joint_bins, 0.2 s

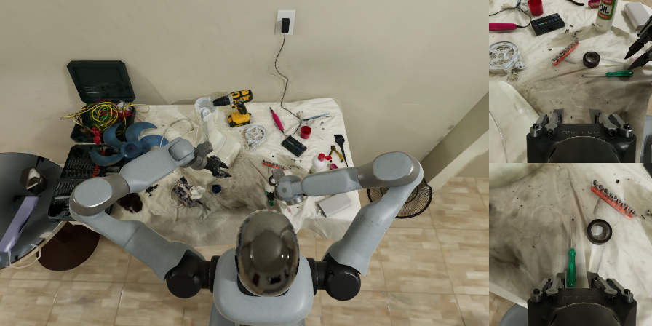R joints -120 -64 75 126 159 -12 42, 390 -60 58, 32 14 -94, 38 -92 0, 34. L joints 112 35 -62 -106 -80 26 35, 474 137 131, 19 -54 -82, -94 -34 1, 42. Camera -160 33 1273, 51 3 -86, 2 -100 -2

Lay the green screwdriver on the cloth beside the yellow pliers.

127 128 130 130 128 130 130 85 128 128 128 128 128 128 128 105
